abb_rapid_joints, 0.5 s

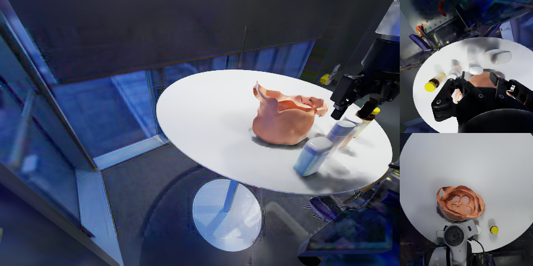R joints -2 -10 6 -161 3 149 27, 365 16 138, -2 -1 -100, 43 90 -2, 74. Camera 293 508 342, 64 -44 -63, -54 -84 3
MoveAbsJ [-2.4,-10.3,6.0,-161.4,3.4,149.2,26.7], vmax, fine, tool0;
g_MoveTo 73.9;

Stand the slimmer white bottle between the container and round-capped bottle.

MoveAbsJ [-1.9,-23.9,5.0,-159.2,4.2,134.4,26.0], vmax, fine, tool0;
g_MoveTo 73.7;
